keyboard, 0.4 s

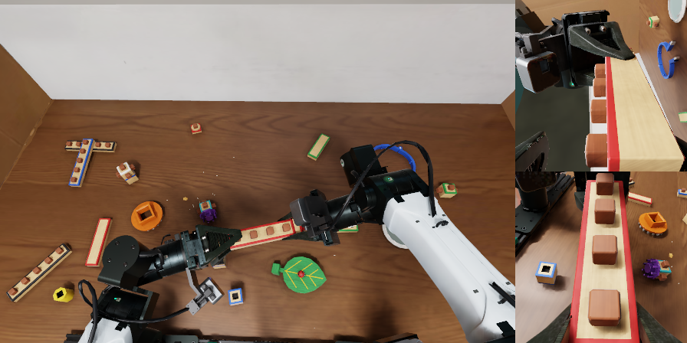R 47 544 174, -88 47 -12, -21 -14 97, 31. L -52 521 151, 95 1 31, -6 98 16, 68. Camera 754, -2 87 49, 100 2 0

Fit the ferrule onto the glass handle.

R> x31 L> a26 f4 s9
